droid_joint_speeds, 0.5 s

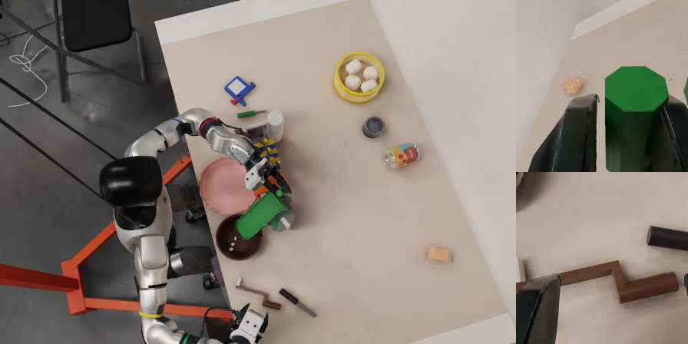R joints 12 -76 -33 18 38 13 86, 224 -331 140, 51 59 -63, 75 -66 -1, 50. L joints -71 41 -37 -12 -26 33 -23, 366 -58 252, 53 -82 -22, -71 -29 -64, 18. Camera 224 -340 1413, 7 29 -95, 97 -24 0

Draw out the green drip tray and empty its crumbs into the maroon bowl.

[0.00, 0.00, 0.00, 0.00, 0.00, 0.00, 0.00, 0.40, -0.04, 0.02, -0.32, -0.66, 0.35, 0.39, 0.37, 1.00]
